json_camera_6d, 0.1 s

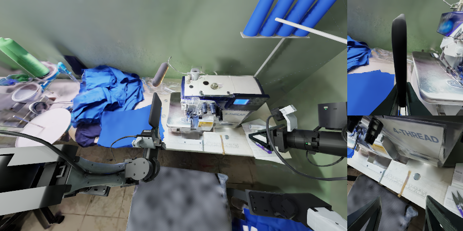R 320 72 397, -43 2 90, 89 -15 43, 59. L -78 55 462, 9 -86 50, 98 -1 -20, 10. Camera 566, -4 -51 -86
{"right": {"position": [0.320, 0.072, 0.397], "rotation": [-0.147, -0.988, -0.044, 0.890, -0.152, 0.430], "gripper": 0.059}, "left": {"position": [-0.078, 0.055, 0.462], "rotation": [-0.181, -0.513, -0.839, 0.979, -0.013, -0.203], "gripper": 0.010}}

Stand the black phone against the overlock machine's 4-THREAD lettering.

{"right": {"position": [0.303, 0.061, 0.384], "rotation": [-0.027, -0.999, 0.039, 0.917, -0.009, 0.399], "gripper": 0.065}, "left": {"position": [-0.067, 0.069, 0.440], "rotation": [-0.378, -0.516, -0.769, 0.915, -0.084, -0.394], "gripper": 0.000}}
